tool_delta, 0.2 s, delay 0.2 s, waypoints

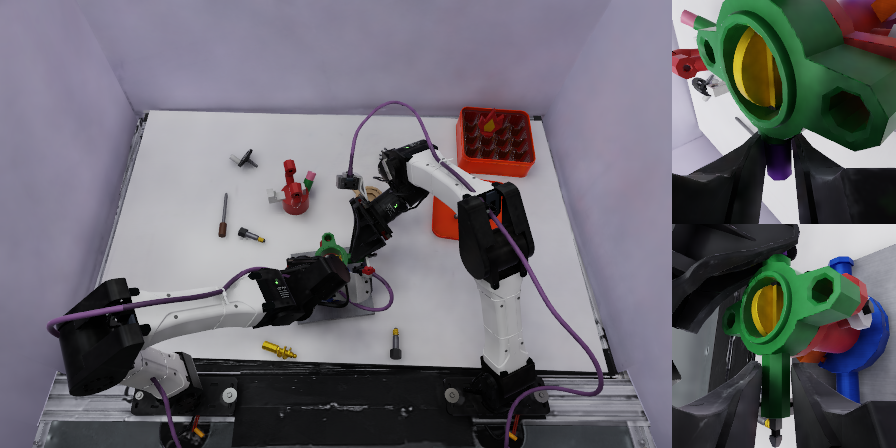R 39 835 427, -80 37 -48, -10 71 70, 20. L -59 846 407, 19 67 72, 11 71 -69, 17. Camera 965, 0 86 51, 100 0 0

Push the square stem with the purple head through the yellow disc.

R505489493503495499496 L500494490501495495483
